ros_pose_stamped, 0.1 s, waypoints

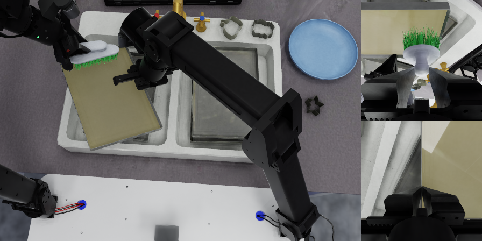R 299 78 116, -1 31 -95, -44 85 28, 2. L 337 205 220, 21 -45 -87, 89 46 -3, 23. Camera -14 -32 816, 31 2 -95, 7 -100 1
right_pose: {position: {x: 0.2992, y: 0.0783, z: 0.1163}, orientation: {x: -0.225, y: 0.962, z: 0.155, w: 0.030}}
right_gripper: {position: 0.0018}
left_pose: {position: {x: 0.3368, y: 0.2049, z: 0.2202}, orientation: {x: 0.497, y: 0.829, z: -0.145, w: 0.212}}
left_gripper: {position: 0.0231}

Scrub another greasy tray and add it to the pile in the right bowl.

right_pose: {position: {x: 0.2984, y: 0.0836, z: 0.1231}, orientation: {x: -0.226, y: 0.958, z: 0.170, w: 0.034}}
right_gripper: {position: 0.0000}
left_pose: {position: {x: 0.3369, y: 0.2050, z: 0.2194}, orientation: {x: 0.495, y: 0.828, z: -0.151, w: 0.216}}
left_gripper: {position: 0.0000}
